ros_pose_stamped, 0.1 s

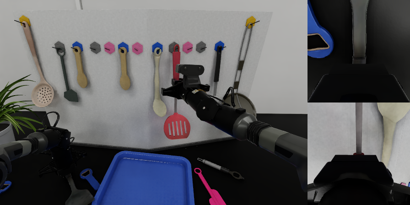R 550 -125 365, 98 18 2, -18 98 0, 21. L 470 317 15, 20 16 -97, -61 79 1, 20. Camera 1 -12 549, 90 -4 -43, -5 -100 0
right_pose: {position: {x: 0.5502, y: -0.1249, z: 0.3654}, orientation: {x: -0.063, y: 0.697, z: 0.063, w: 0.711}}
right_gripper: {position: 0.0213}
left_pose: {position: {x: 0.4704, y: 0.3174, z: 0.0154}, orientation: {x: -0.319, y: 0.939, z: 0.046, w: 0.122}}
left_gripper: {position: 0.0204}

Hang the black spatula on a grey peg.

right_pose: {position: {x: 0.5529, y: -0.1242, z: 0.3636}, orientation: {x: -0.064, y: 0.697, z: 0.063, w: 0.712}}
right_gripper: {position: 0.0000}
left_pose: {position: {x: 0.4702, y: 0.3173, z: 0.0202}, orientation: {x: -0.322, y: 0.938, z: 0.046, w: 0.122}}
left_gripper: {position: 0.0000}
